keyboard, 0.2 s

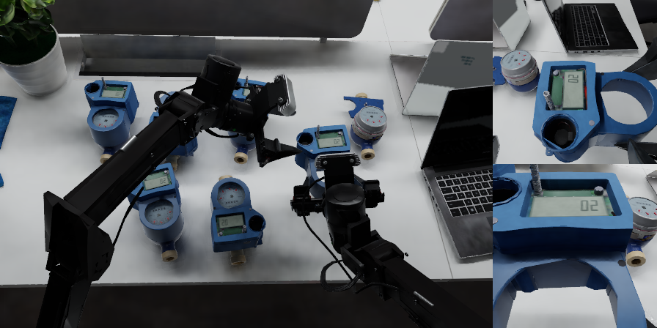R 197 728 384, 2 50 87, 99 -12 4, 87. L 114 651 447, 90 43 6, 8 -1 -100, 87. Camera 871, 4 87 50, 100 -4 0

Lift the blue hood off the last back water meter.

R> x20 L> r1
